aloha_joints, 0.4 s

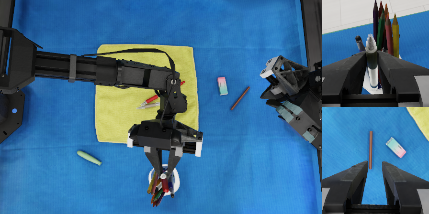R joints 1 -41 51 0 57 -53, 0 -249 167, 0 38 -93, 59 75 31, 15. L joints 2 31 -10 -60 82 122, -164 -13 160, -86 3 -50, 14 98 -17, 9. Camera -162 4 791, 22 -1 -98, 1 -100 2
[0.027, 0.548, -0.178, -1.053, 1.434, 2.122, 0.14, 0.026, -0.710, 0.896, -0.008, 0.993, -0.924, 0.23]

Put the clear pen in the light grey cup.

[0.029, 0.566, -0.163, -1.052, 1.436, 2.122, 0.00, 0.026, -0.710, 0.896, -0.008, 0.993, -0.924, 0.24]
